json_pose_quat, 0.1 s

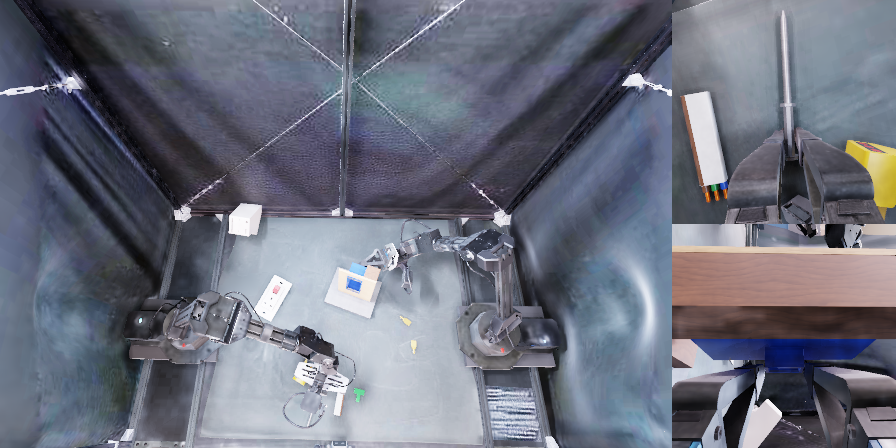R 182 -57 135, -42 91 3, 0 -3 100, 30. L -176 65 16, -42 14 -89, 30 96 2, 7. Camera -219 18 1251, 44 0 -90, 2 -100 1
{"right": {"position": [0.182, -0.057, 0.135], "rotation": [0.150, 0.152, -0.681, -0.701], "gripper": 0.030}, "left": {"position": [-0.176, 0.065, 0.016], "rotation": [0.226, -0.144, -0.963, -0.041], "gripper": 0.007}}

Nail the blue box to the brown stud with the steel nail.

{"right": {"position": [0.183, -0.057, 0.135], "gripper": 0.000}, "left": {"position": [-0.161, 0.065, 0.057], "rotation": [0.231, -0.119, -0.965, -0.040], "gripper": 0.000}}
